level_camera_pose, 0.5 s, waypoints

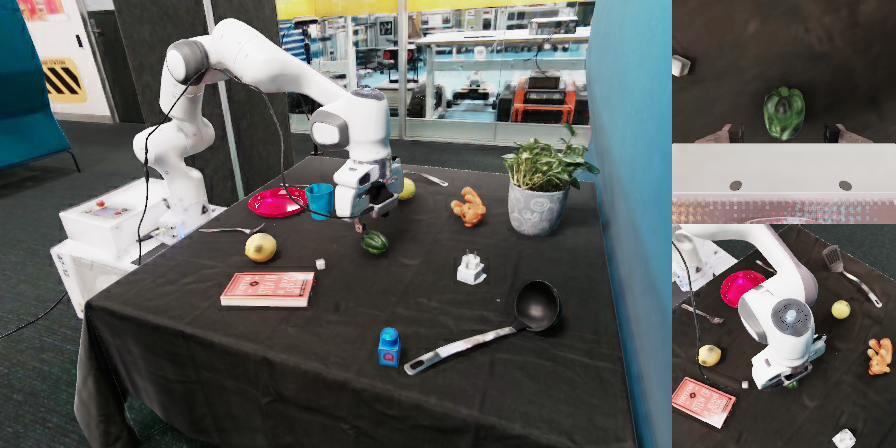R 55 439 864, 1 100 0, 68 0 73, 74. Camera 527, -3 46 89, 100 7 0
R514610466501600500568500573074

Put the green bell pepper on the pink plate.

R514612466500600501567500575074
